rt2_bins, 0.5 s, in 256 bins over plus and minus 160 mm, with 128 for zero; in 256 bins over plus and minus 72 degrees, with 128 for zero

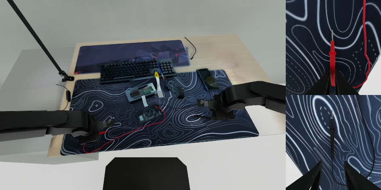R 441 -299 52, 1 0 -100, 99 -15 1, 40. L 358 241 19, 1 0 -100, -97 -26 -1, 8. Base. Camera 221 25 601, 51 0 -86, 0 -100 0

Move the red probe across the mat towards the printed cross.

0 128 128 128 128 128 128 154 128 128 127 128 128 128 184 128 128 128
